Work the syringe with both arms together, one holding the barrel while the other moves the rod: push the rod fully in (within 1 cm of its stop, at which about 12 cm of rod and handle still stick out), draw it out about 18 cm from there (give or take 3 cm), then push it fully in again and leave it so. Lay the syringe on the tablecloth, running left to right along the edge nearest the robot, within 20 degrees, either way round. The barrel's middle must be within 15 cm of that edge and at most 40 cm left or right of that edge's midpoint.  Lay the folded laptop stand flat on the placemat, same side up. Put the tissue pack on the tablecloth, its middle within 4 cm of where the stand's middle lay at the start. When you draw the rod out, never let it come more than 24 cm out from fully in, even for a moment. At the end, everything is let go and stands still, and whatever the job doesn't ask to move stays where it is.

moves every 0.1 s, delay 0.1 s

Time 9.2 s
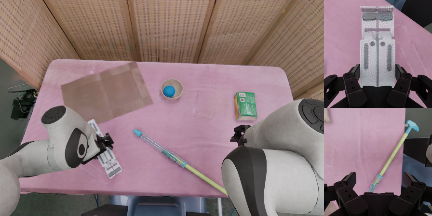C567 R558645271499600497494497400085e549558155 L435697284515597484418503443061e424551213

L494499546495481501490
L494498547495481500490
L494498549496480500490
L494497547496481500490
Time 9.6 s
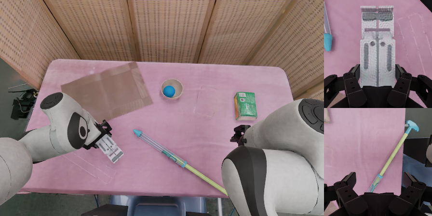C567 R558645271499600497494497400085e549558155 L433697297518597486430503429061e428553223

L494497548496481500490
L494497549496480499490
L495496548497481499490
L495496549497480499490
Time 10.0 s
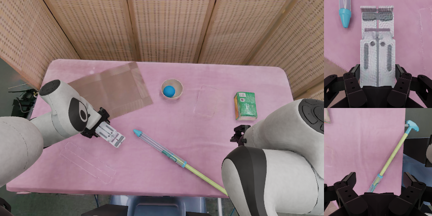C567 R558645271499600497494497400085e549558155 L431698311520597489444502417061e431556232

L495495550497480499490
L496495548496481499490
L497495550496481499490
L497495552497480498490
